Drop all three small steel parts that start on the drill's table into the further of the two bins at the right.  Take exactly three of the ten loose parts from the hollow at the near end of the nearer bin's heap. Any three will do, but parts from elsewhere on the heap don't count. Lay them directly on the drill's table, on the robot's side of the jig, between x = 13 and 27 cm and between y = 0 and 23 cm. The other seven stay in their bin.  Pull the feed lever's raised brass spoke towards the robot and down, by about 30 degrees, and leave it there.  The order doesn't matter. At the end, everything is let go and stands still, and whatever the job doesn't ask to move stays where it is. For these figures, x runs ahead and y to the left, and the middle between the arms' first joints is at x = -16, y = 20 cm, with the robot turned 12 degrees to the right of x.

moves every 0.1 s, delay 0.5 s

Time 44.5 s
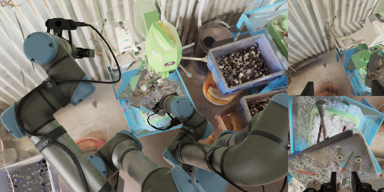C568 R525797361481591537423510437026 L440701370501587550600500498087

R575520493498464485500 L509525502500510496500
R575523492497462486500 L516544503500517494500
R575522492497462487500 L520553503500521492500
R574523492496461489500 L522560503502524491500
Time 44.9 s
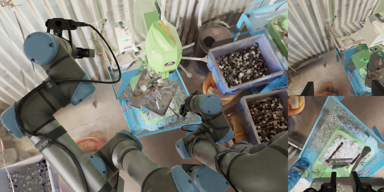C568 R553801359484594530451519415026 L440701370501587550600500498087

R574523492495460489500 L522560504503524491500
R574523492494460490500 L522559504505523491460
R575523492494460490500 L522560504506522490460
R575523491494460492500 L521559504508521490460
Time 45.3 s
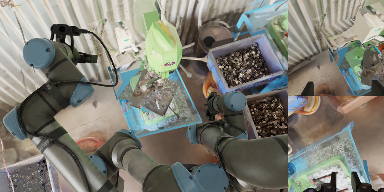C568 R580808356489597520499520402026 L445715371516586548598493480087

R574523491493460493500 L521559504509521490464
R574524491492460495500 L522559504510521490480
R574525491492460495500 L523559504511520489488
R572530490492459497500 L525558504512519489500
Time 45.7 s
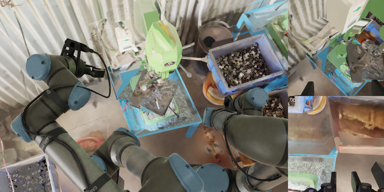C568 R608817353495599510549511414026 L453736372540580544586484451071

R569535490491459497500 L526557503513518489500
R563544488490461499500 L529556503514517490500
R559550487490462499500 L531555503514515490500
R550558486490464501500 L533552502514513490500
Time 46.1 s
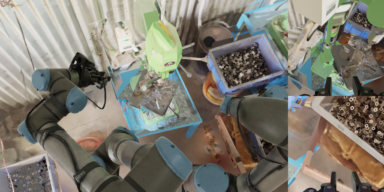C568 R635825350500600499586499448026 L461758373561568540568482429035

R544563486490466501500 L533548501513512490500
R532563486491472502500 L530540501511510492500
R525559487493476502500 L527534501509508493500
R516546490495483502500 L520525500507505495500
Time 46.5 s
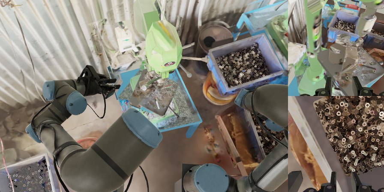C568 R658840346505599489600494497026 L471779375577553536548488413035

R512536492496487501500 L517519500506503496500
R506518496498494500500 L509509500503501498500
R503508498 L505504500
hold
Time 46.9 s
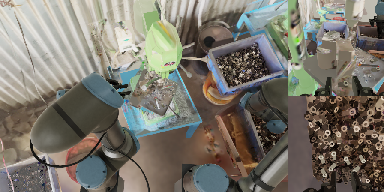C568 R671862341509598481594498535026 L482794375587539531535496407035

hold
hold
L503505501
L506510502
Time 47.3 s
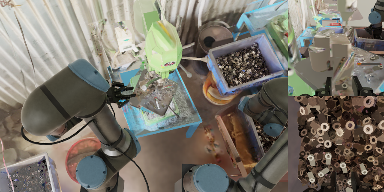C568 R674871339511597479589500545026 L486799375589534531533500406035

L508513503
L508512503
L507509503
L507508502
L507506502
L507506502
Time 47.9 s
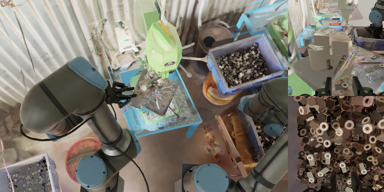C568 R675871339511597479589500545026 L488802376589534531533500406035

L506503502
L504503501
L502501500500500500464
L500500500500500500464
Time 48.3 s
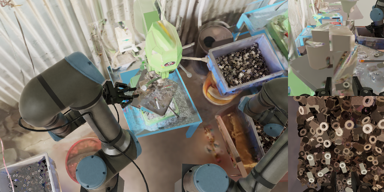C568 R675871339511597479589500545026 L490805377589534531533500406035

L500500500500500500465
L500500500500500500478
L499503497500500500479
L501504497500500500489
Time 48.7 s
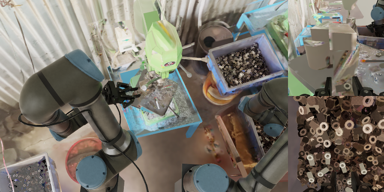C568 R675871339511597479589500545026 L491805377589534531533500406035

L498501494
L499503496
L498500497
L498501497
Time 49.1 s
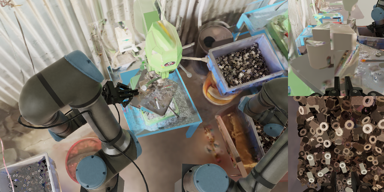C568 R675871339511597479589500545026 L490805378589534532534500406002

hold
hold
hold
hold
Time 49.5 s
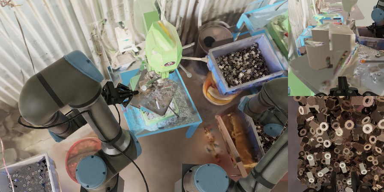C568 R675871339511597479589500545026 L490805376589534532534500406000

L499499500501500498534
L499498500501499496534
L500497501502499495533
L501498501502498495520
L502501501502499496508
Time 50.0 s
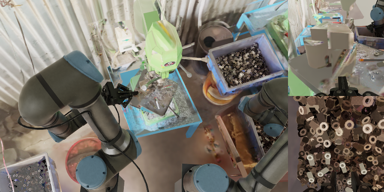C568 R675871339511597479589500545026 L490805376589534532534500406000

L502504500501499496500
L502505500
L502504500
L501502501
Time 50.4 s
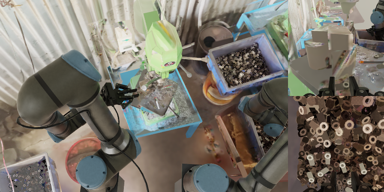C568 R675871339511597479589500545026 L490804376590529533534500406034

L502502500
L501501500500500500466
L501501500500500500466
L501500500500500500466
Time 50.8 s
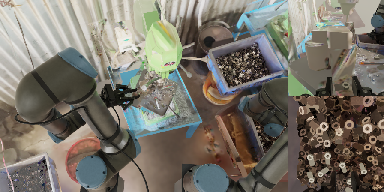C568 R675871339511597479589500545026 L490806376590526534535500406034

L501500500500500500476
L501500500499500500476
L501500500499500500476
L500497495499502502490
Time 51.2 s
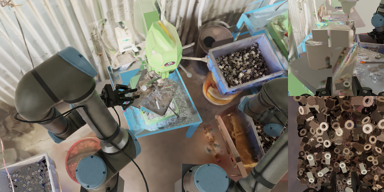C568 R675871339511597479589500545026 L491806377590526534535500406023

L499493490499504505490
L501494484499506506490
L503497484499506505490
L505500483499507504490
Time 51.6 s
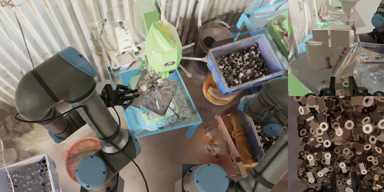C568 R675871339511597479589500545026 L491806377590526534536499407023

L505499483499507504490
L507499484499506503490
L509500487499505502490
L510501492499503501490
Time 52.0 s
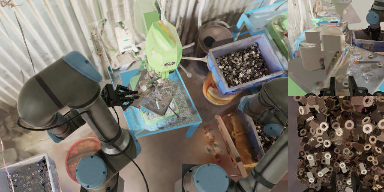C568 R675871339511597479589500545026 L491804372591531528530500405023

L510502495
L507503498
L504505499
L501504500500501500514
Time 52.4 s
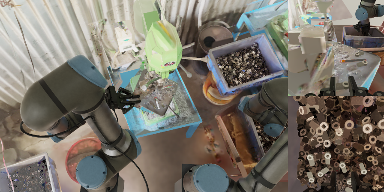C568 R675871339511597479589500545026 L494804366591535521523500403023

L501502500500501500510
L500500500500501500510
L500500500500500500505
hold
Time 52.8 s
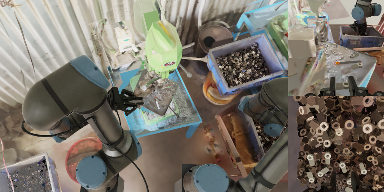C568 R675871339511597479589500545026 L496805365591536520521499402023

hold
hold
hold
R501508498500498500500
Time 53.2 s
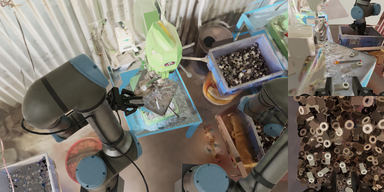C568 R675871339511597479589500545026 L497806365592536519520499402033

R502516495500497500500
R503521494500497500500
R503520495
R502517497
R502515497
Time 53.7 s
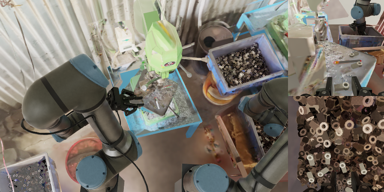C568 R675871339511597479589500546026 L497806365591536519520499402033

R502510498
R502508498
R501503500500499500475
R500501500500499500475
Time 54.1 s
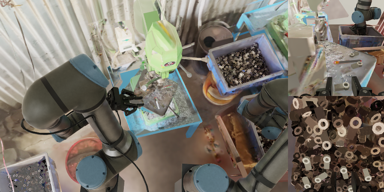C568 R675879337512597479588500548026 L497806365591536519520499402033

R500500500500499500475
R500500500500500500490
R500500501500500500490
R500500500500500500490
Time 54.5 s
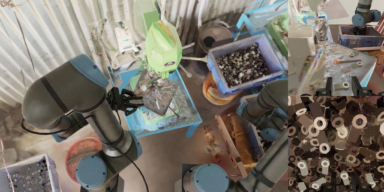C568 R676882336512597479588500548026 L497806365591536519520499402033

R498485503 L493493498
R497471506 L486486497
R496446510502507499490 L474474499498498503500
R497433512504514498490 L468468502496496505500
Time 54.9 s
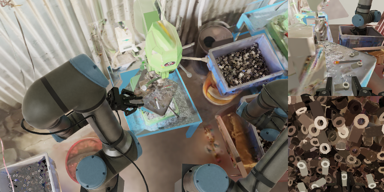C568 R676882336512597479587500549011 L497806365591536519520499402033

R497421512506524497490 L459459507492493508500
R497421511507527497490 L455456510490492509500
R481426511508534496490 L455451512488489511500
R467433510509538496490 L458449510487487511500
R446446511509542497490 L463445507487484512500
